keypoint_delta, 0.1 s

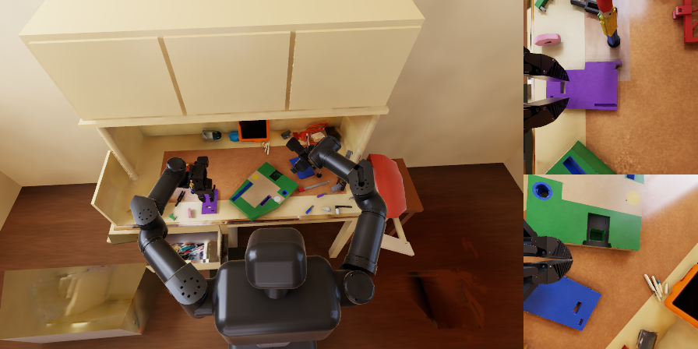R 146 1177 810, -32 91 27, 62 -1 78, 0. L -276 1192 652, 0 100 -1, 100 0 3, 24. Camera 1249, -1 83 55, 100 1 0

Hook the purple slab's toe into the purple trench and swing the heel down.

R500500500 L500498501541500502458500498
